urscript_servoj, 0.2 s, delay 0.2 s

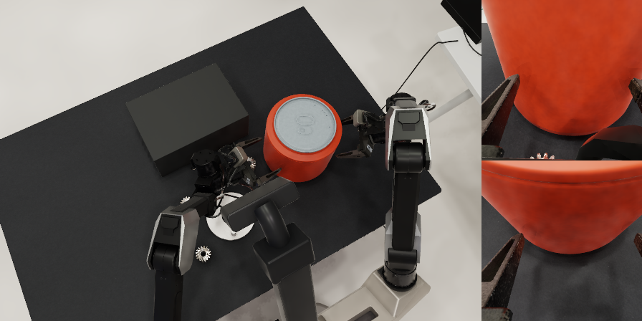R joints -42 96 -65 43 72 -96, 333 -368 109, 45 69 -57, 83 -56 -3, 97. L joints -44 133 -100 -35 -44 26, 393 -163 108, 1 -100 -3, -100 -1 0, 97. Camera 41 111 1140, 33 -18 -93, -48 -88 0
servoj([-0.7348, 1.6795, -1.1421, 0.7592, 1.2551, -1.6739]) # right
rq_move(0) # right
servoj([-0.7763, 2.3161, -1.7399, -0.6115, -0.7745, 0.4613]) # left
rq_move(0) # left

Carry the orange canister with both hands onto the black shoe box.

servoj([-0.6766, 1.6314, -1.1162, 0.6913, 1.2954, -1.6302]) # right
servoj([-0.8349, 2.3470, -1.7876, -0.5868, -0.7989, 0.4638]) # left
